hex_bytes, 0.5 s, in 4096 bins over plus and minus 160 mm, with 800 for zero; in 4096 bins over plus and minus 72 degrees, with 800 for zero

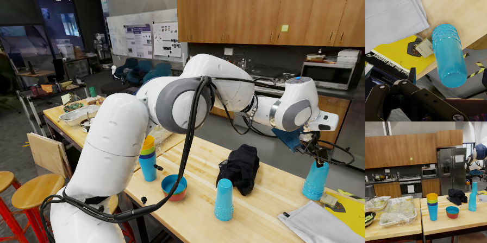R 472 487 598, 35 94 2, -5 -1 100, 87. Camera 706, -2 45 90, 100 6 0

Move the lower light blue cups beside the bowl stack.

72581D84D7FB8097F400F
